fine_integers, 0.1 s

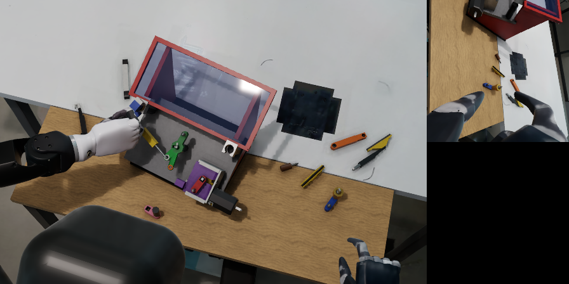R 322 -296 219, 63 49 -60, 71 -4 71, 36, tips 2 87 169, 1 142 182, -12 97 120, -32 101 120, -51 103 119. L 484 213 162, 88 23 -40, 19 -97 -13, 8, tips -13 113 154, -13 151 159, 5 116 106, 20 117 104, 41 119 105. Camera -16 -147 1315, 39 13 -91, 31 -95 0
32155,-29559,21859,17096,20320,12944,3577,165,8732,16879,111,14212,18212,-1198,9666,12007,-3211,10069,11959,-5069,10349,11868,48369,21321,16153,-24603,-1353,-15715,844,-1288,11325,15419,-1291,15084,15920,475,11589,10633,2015,11652,10361,4110,11943,10451

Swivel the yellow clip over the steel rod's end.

32154,-29557,21865,17083,20309,12954,4024,147,8802,16857,111,14131,18201,-1198,9666,12006,-3211,10069,11959,-5069,10349,11868,48642,21815,16370,-24373,764,-16113,0,-1294,11238,15455,-1294,15116,15931,473,11590,10628,2015,11652,10360,4110,11943,10451
